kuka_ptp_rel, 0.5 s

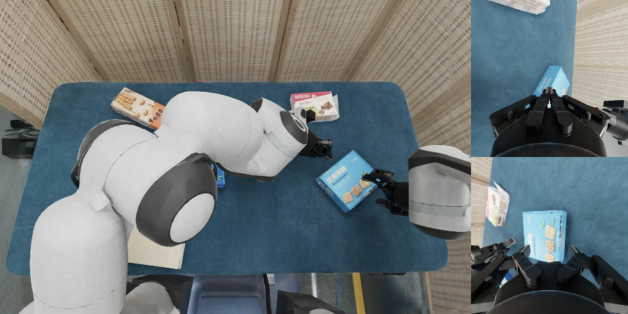R joints -11 5 -9 -150 64 151 -80, 424 -363 96, 31 34 -89, -61 -65 -46, 85. L joints -11 44 -28 -104 -70 150 -9, 524 -230 78, -5 -79 -61, 1 -61 79, 1. Camera 178 33 873, 35 4 -94, 14 -99 1

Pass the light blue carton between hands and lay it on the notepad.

R: PTP_REL {A1 -0.56, A2 1.46, A3 0.09, A4 0.78, A5 1.11, A6 -0.27, A7 -1.34}
R: GRIP(84.8)
L: PTP_REL {A1 -0.20, A2 1.67, A3 -0.16, A4 1.39, A5 0.02, A6 0.21, A7 0.78}
L: GRIP(0.4)
